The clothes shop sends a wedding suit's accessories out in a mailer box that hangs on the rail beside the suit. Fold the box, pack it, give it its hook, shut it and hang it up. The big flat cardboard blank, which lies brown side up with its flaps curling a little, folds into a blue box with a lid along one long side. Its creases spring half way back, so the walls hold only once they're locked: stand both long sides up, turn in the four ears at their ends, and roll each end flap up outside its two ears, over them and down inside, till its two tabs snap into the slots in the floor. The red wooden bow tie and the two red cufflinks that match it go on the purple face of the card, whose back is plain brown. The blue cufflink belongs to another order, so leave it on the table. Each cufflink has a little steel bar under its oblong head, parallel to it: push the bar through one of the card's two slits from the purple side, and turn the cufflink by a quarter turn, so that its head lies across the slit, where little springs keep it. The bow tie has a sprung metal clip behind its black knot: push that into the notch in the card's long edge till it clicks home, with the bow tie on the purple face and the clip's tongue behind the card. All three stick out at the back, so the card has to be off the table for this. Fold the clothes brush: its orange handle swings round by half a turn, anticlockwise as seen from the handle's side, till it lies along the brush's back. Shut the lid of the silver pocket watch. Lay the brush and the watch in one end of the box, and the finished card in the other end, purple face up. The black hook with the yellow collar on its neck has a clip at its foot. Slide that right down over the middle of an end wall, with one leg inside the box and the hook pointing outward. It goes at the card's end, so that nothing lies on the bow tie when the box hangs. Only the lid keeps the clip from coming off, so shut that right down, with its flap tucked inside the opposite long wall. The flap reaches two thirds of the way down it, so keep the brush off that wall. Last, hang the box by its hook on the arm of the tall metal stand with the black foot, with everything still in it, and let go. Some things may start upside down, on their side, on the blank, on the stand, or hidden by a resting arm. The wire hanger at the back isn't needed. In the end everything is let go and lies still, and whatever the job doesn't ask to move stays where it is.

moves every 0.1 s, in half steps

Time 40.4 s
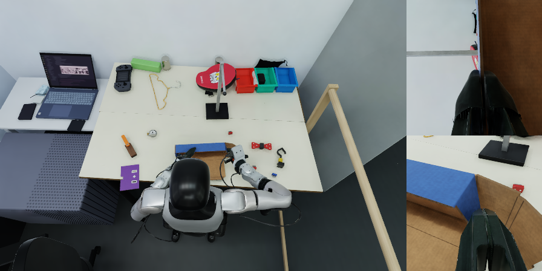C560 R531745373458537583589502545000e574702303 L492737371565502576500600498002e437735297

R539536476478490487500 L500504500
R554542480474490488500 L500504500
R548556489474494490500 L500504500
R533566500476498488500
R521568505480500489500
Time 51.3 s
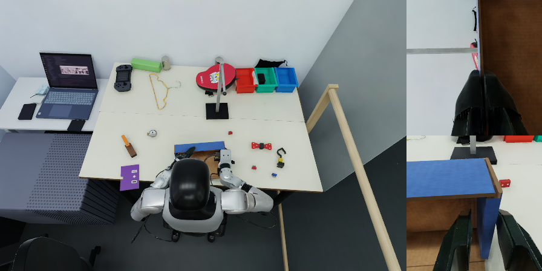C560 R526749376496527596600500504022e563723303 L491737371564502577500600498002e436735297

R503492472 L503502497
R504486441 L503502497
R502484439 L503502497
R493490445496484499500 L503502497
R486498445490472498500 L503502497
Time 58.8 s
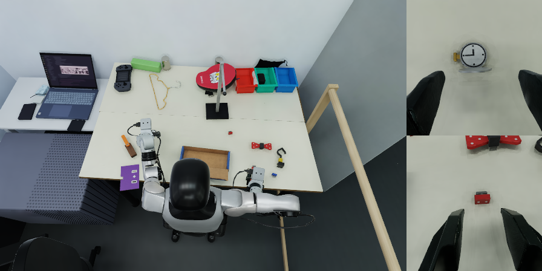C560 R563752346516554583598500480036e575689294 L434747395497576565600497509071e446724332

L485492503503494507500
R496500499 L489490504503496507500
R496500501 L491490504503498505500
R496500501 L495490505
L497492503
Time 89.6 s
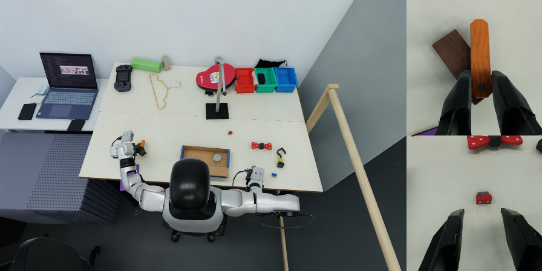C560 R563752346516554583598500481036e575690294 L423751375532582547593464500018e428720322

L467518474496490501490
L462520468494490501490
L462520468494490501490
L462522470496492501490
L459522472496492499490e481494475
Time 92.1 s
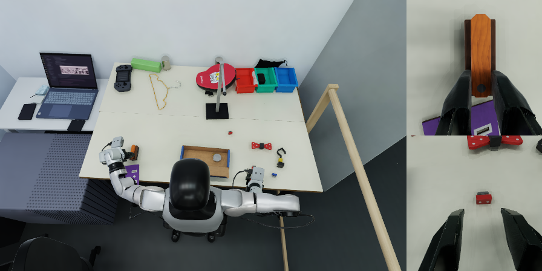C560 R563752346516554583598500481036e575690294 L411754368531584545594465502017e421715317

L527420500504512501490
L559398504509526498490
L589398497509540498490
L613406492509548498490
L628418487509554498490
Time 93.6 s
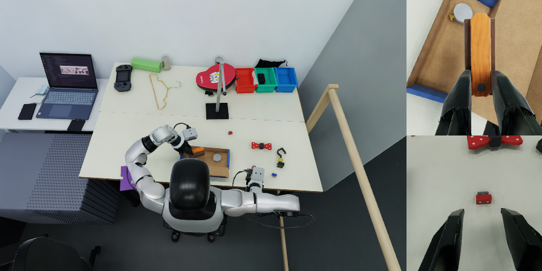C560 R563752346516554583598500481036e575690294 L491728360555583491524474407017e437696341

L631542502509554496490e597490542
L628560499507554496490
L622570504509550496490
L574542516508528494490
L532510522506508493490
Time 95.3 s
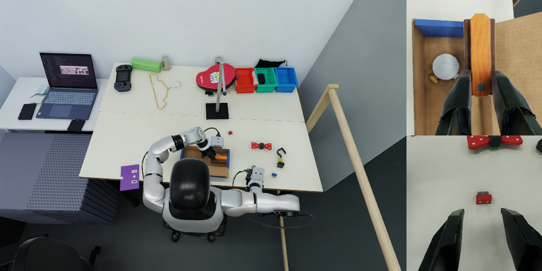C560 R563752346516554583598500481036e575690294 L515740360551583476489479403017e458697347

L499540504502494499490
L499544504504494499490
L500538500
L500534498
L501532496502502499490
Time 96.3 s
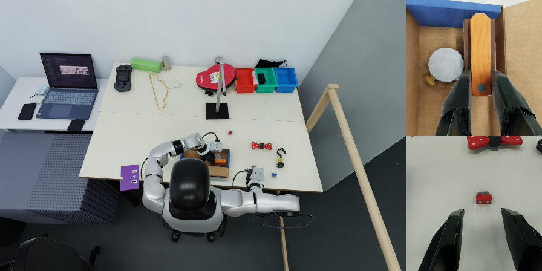C560 R563752346516554583598500481036e575690294 L515751360553582480491482402017e457704345

L499524496
L501518496
L501512496
L500506498
L499506498
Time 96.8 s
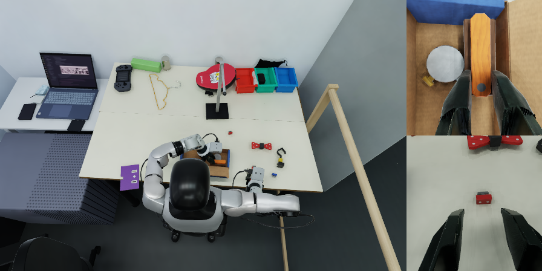C560 R563752346516554583598500481036e575690294 L515753360553582480492482402017e457705345

L499506496
L501506496
L500506498
L500504498
hold
hold
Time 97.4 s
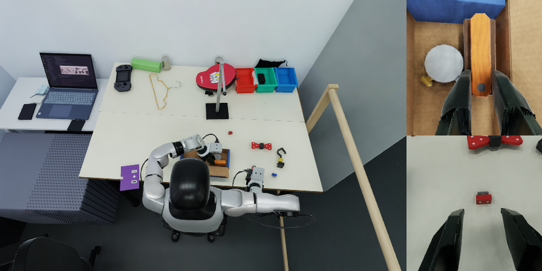C560 R563752346516554583598500481036e575690294 L515754360553583480492482402017e457706345

hold
L500502498502500500514
L500504500502500500508
L499502498500500500505
hold
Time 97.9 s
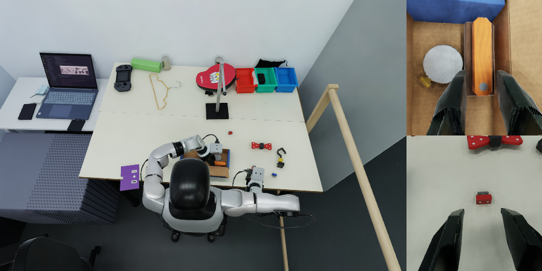C560 R563752346516554583598500481036e575690294 L516754359553583480491482402026e456705345

L500470508
L501438515
L472424516499482494500
L444428509497464485500
L416440501497448477500
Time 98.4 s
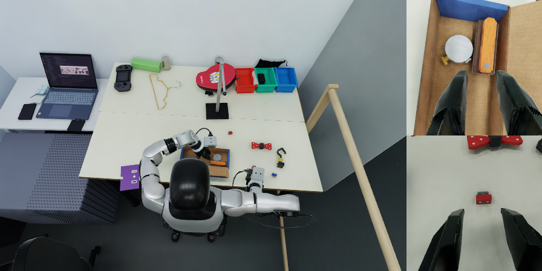C560 R563752346516554583598500481036e575690294 L508744363558581489506482402026e448703343

L409446493498440473500
L394454495500432473500
L400448495503436470500
L393452499505434470500
L395452502505434468500
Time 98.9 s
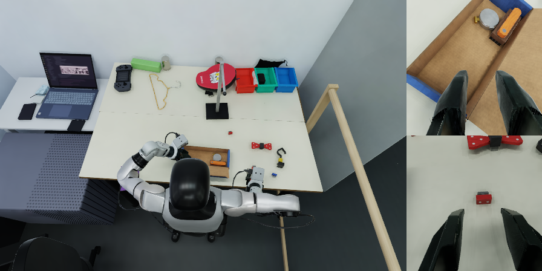C560 R563752346516554583598500481036e575690294 L482739362568570522552474419026e424711324

L392452503507432469500e440512379
L393444510509430469500e456504381
L389448509509430471500
L385448510509430471500
L390448503512432468500
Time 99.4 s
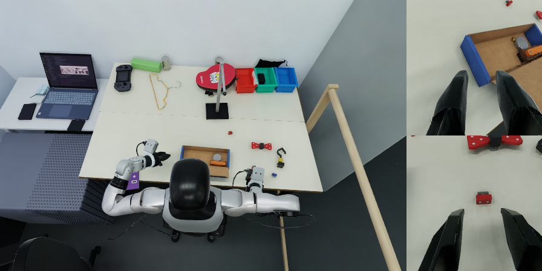C560 R563752346516554583598500481036e575690294 L457733361560556558580459457026e417713296

L393452493510434465500
L410458471513440456500
L426468449514446450500
L439484436517452446500
L442496433516454448500
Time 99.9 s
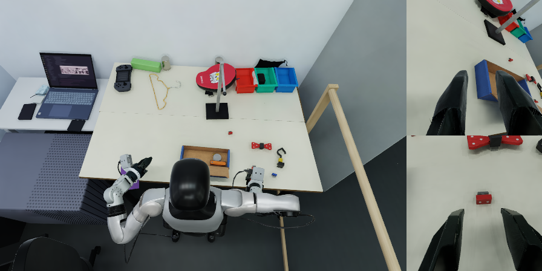C560 R563752346516554583598500481036e575690294 L439728351542529586571431489026e429720273

L442516431514456450500
L443532429511454447500
L441544428511454447500
L442556425509454445500
L440570422509454445500
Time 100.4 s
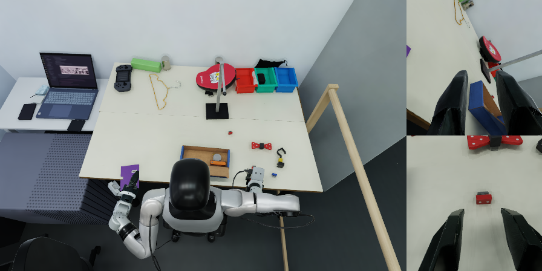C560 R563752346516554583598500481036e575690294 L426736337514506599538408501026e448724263

L440580422510454443500
L441596420508454442500
L441608418508454440500
L464574442505470462500
L486540464498486481500
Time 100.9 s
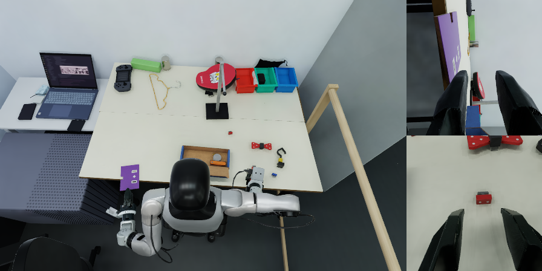C560 R563752346516554583598500481036e575690294 L415754324484498599501400499026e452727265

L498508483
L503504488
L502502490
L502502490
L502500492
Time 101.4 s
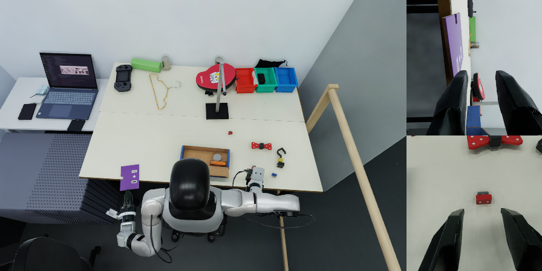C560 R563752346516554583598500481036e575690294 L415755323484499599500400499026e452727264

L501500494
hold
hold
hold
R505516512508496500500 L497524505
R509528521515494497500 L498544510500502500500
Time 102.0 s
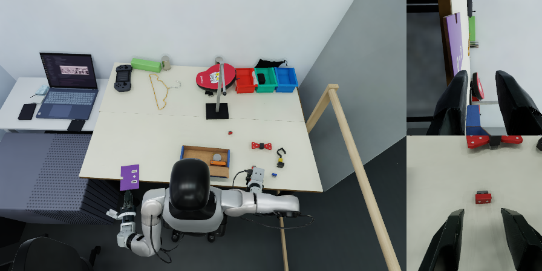C560 R563754347516552584598501481036e575692294 L415756323485498599500400498026e451727265

R511524523515494495500 L499550506
R511518523514494495500 L499536514
R509516523511494496500 L498522524
R509516523511494496500 L497516530
R506508516509496498500 L497514520
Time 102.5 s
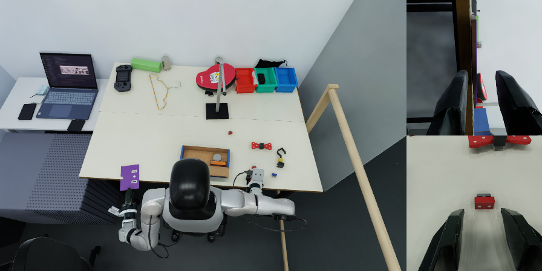C560 R565759351513545588599501485036e574700293 L415761327485499599500400499026e448730269

R507504514505498497500 L498512516
R503502513 L498508516
R503504513 L499508520
R504506511 L497506520
R505506512 L497504520
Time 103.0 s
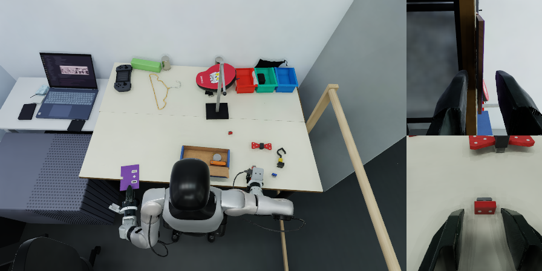C560 R565761353512544589599500486036e574702294 L414762331485500599500400500026e448731271

R504504511 L495504519
R504502507 L497504514
R503500505 L498502508
R503500505 L499502504
R503500505 L499502504
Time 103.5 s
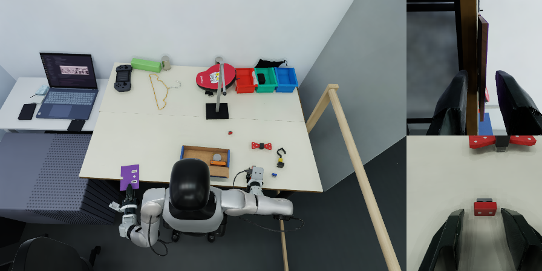C560 R565761354512544589599500486036e574703294 L414763332485500599499400500026e447732272

R503498505 L499500504
L499500504
hold
hold
hold
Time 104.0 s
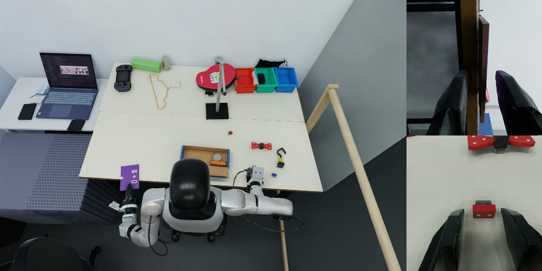C560 R565761355513543589599500486036e574703294 L414763333485500599500400500026e447732273

hold
hold
R500500500502500500477 L498500500500500500474
R500500500500500500477 L496502499500500500474
R500500500500500500487 L496502499500500500488
R500500500500500500492
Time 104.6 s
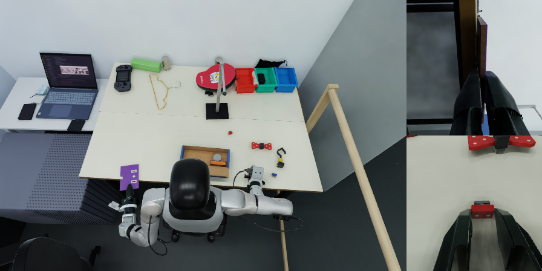C560 R565761355513543589599500486021e574703294 L413762333485499599500400499004e447732273

R500500500500500500492
R500500500500500500492
R500486500 L498492500
R500472500 L496480501
R495454503500498502490 L489450510501502502497
R490444506500496502490 L487424520507502506497
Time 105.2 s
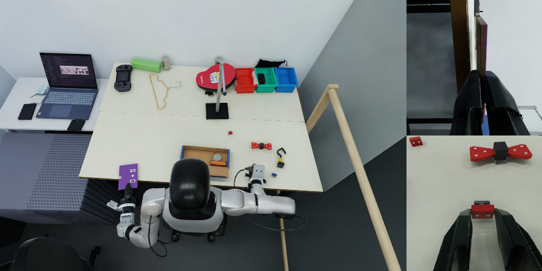C560 R565755355511543590599500488021e575697295 L412759333485501599501400501004e447731272

R477432517499490506490 L500402545518506521497
R465428525498486508490 L511390568527508535497
R450426539497478514490 L522386588532510549497
R439428547496474516490 L529384595535510553497
R428434551493470521490 L545410603525512557497
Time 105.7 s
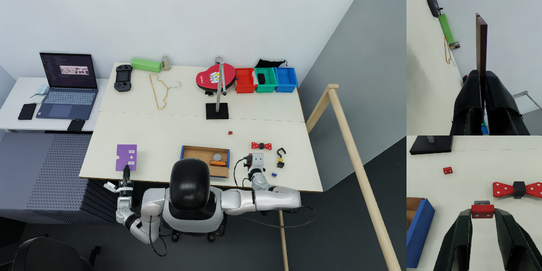C560 R557738363495544590600505502021e574683298 L415737350495479598528406481004e447734277

R424440552492468525490 L560434613517512558497
R418448550488466532490 L579464615509514558497
R417452548487464536490 L594482615505514557497
R418458540488464540490 L611486604507514559497
R422460535490466543490 L621476598512516562497
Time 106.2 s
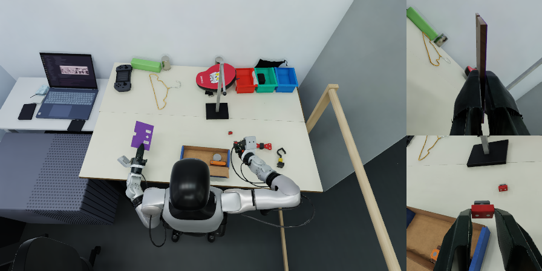C560 R538728373460544580591532528021e574683301 L432731374514475596561426471004e447738291

R428464526489470545490 L631462582522518565497
R433464523491472545490 L637452572528522564497
R439464516495472548490 L644448553534522564497
R445456516499472547490 L651442540541524563497
R451456509501474548490 L654440520547526561497
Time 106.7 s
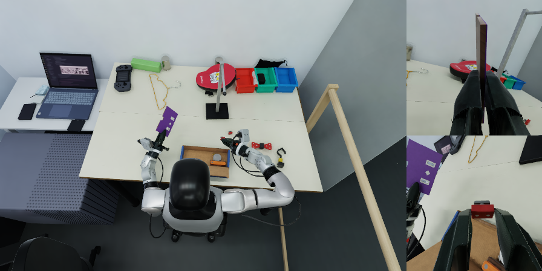C560 R523723376430530565565563542021e574697306 L458721388540468586581469450004e450739303

R452462501501474549490 L655440506550528557497e527496552
R464466496501476549490 L655444487555530554497e531494544
R465472492503474550490 L652448476558530551497
R469478493503476550490e471564520 L649456459558532549497
R468484495503476548490e464570522 L648462449559534547497
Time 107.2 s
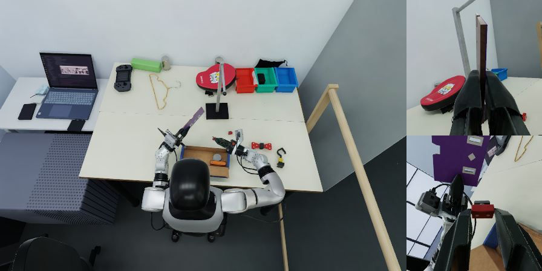C560 R513720374413500549528582550021e569709311 L487712386569462561571522433004e454738312

R471484501502478542490 L602474460542524531497
R475484510504484534490 L555482476523514516497
R467476525505490522490 L523486489510506502497
R463474534502494511490 L518482492508506500497
R476476525e473514528 L516482494508506500497
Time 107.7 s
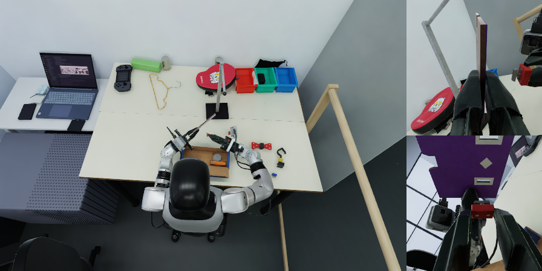C560 R506718378410484541508585552021e562717317 L495711383577462552564537432004e455737314

R489486512e481516512 L516484494506506499497
R497488503 L512486495
R501484504 L507490497
R498484501 L504492499
R498484501 L502496499
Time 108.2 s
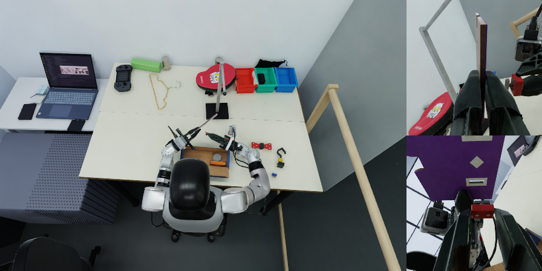C560 R506717379410485541509585551022e560719318 L497710382578461549562538432004e456737315

R498486500
R498488500
R498490500
R498494500
hold
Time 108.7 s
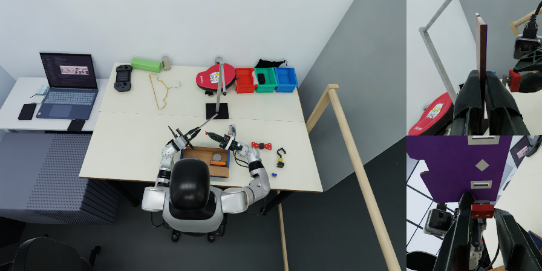C560 R505716379410483540507585552022e560718319 L497710382578461549562538432004e456737315

hold
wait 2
R494496507
R489494510
R489494512502502500490
R489500510e482514508
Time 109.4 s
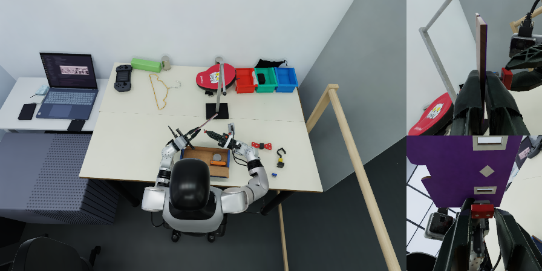C560 R503714380410482540506584553022e559719320 L497709382578461549562538432004e456737315

R489500512e479516509
R491500512500500500490
R497502512
R499502506
hold
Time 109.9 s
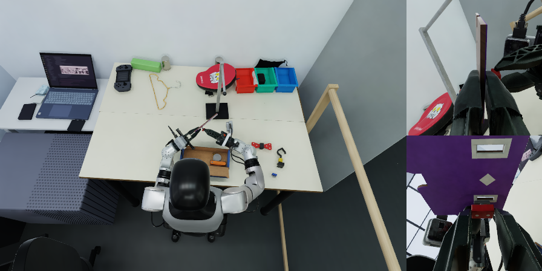C560 R502713382411481540506584553022e556720322 L497709382578461549562538432004e456737315

R500504500
R500504502
R500504502
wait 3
R498502500
R496504501
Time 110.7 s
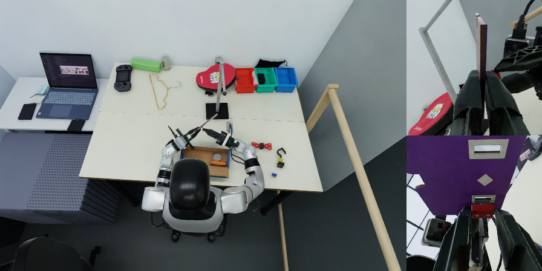C560 R502714382410481540506584553022e556720322 L497709382578461549562538432004e456737315

R495502505
R494498507
R494496507
R494496509e484508506
R494496509e484508508
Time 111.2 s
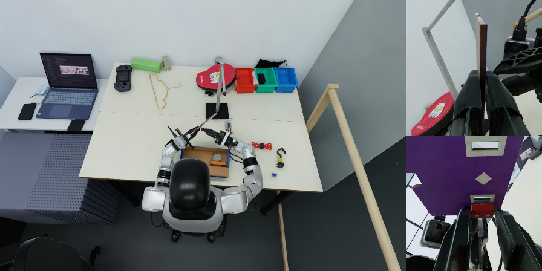C560 R500714383410481540505585553022e554721323 L496709383577460551564537433004e456737315

R496494509 L503502497
R498494510 L505502495
R496492509 L505502495
R498492510 L507500496
R498492508 L508500494
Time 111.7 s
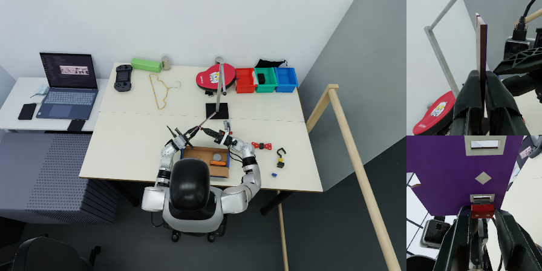C560 R500714383410482539506585552022e553721324 L496709383576460552565537433004e455737315

R498492508 L508500494
R498492508 L508500494
R498492508 L508500494
R501492506 L508500492
R501492506 L508500492
R501492506 L508500492
R506496501 L508502492
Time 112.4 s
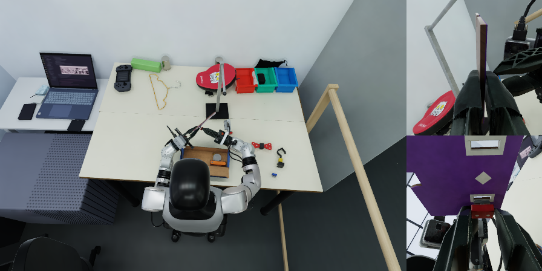C560 R499714384410482539506585552022e553721324 L496709383576461552565537433004e455737315

R513498497 L508500492
R516498494 L508500494
R513498497 L505500495
R510496502
R507494506
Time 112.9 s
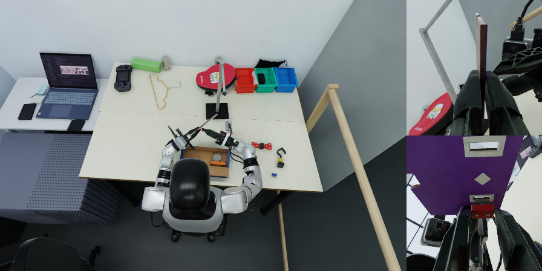C560 R501714382410481539505585553022e554721323 L497709382578461549562538432004e456737315

R504494509
R502492511
R499492512
R497490512
R497490512
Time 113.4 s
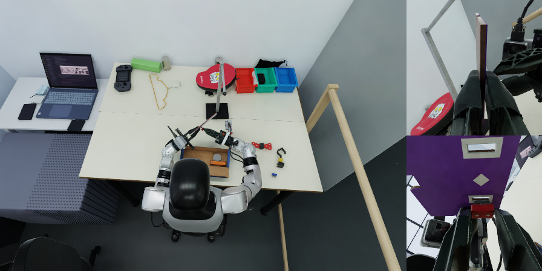C560 R501714383410482539505585552022e554721324 L496709382577460550563538432004e456737315

R497490512
R495490513e486504509 L502502499
R497490512e486504507 L505502497
R502490511 L507502496
R502492509 L510504494
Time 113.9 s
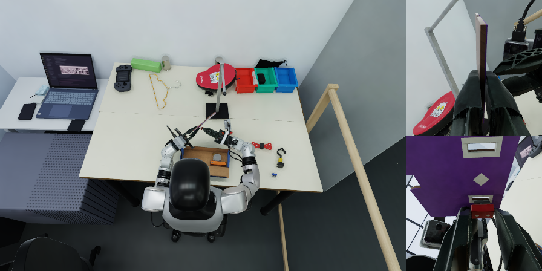C560 R500714384410482539505585552022e552722324 L495709383576460551565537433004e455737315

R502492509 L508504494
R502490509 L508502494
R502490509 L510502494
R502490509 L510502494
R502490509 L508502494
R505494503 L508502494
R510496500 L508502494
R513498497 L508502494
R513498497 L507502496
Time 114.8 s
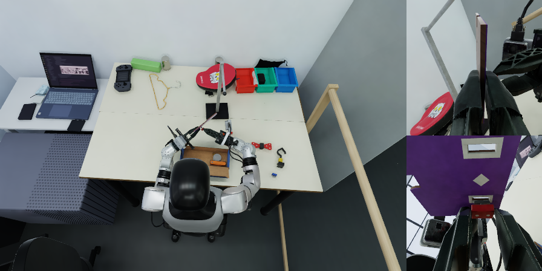C560 R501714383410482539506585552022e553722324 L496709382577461550563538432004e456737315

R513496497
R513496499
R510494500
R508494502 L495500503
R506496501 L495500505
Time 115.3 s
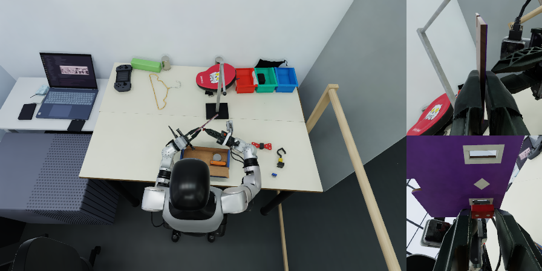C560 R502714383410482540506585553022e553722323 L497710382579461548561538431004e456737315

R504498499 L495500505
R504498499 L497500503
R504498499 L497500503
hold
hold
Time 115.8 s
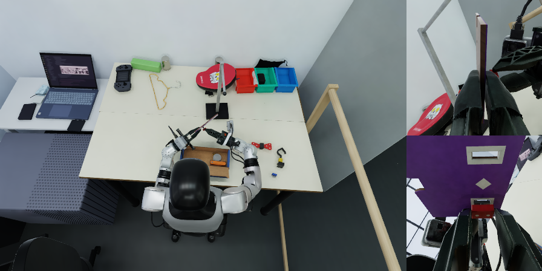C560 R503714383410481540506584553022e554722323 L497710382578461549562538431004e456737315

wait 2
R498502500
R498504501
R498502501
R495502503
R493502503
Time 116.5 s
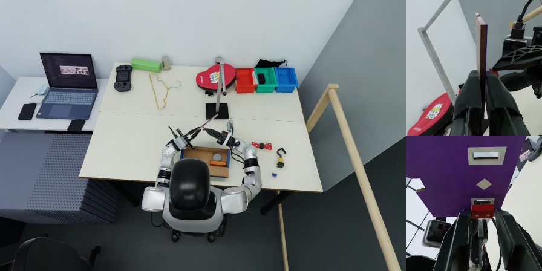C560 R503714383411481540506584553022e554722322 L497710382578461549562538431004e456737315

R493500504
R492500506
R490498506
R490498506
R490498508
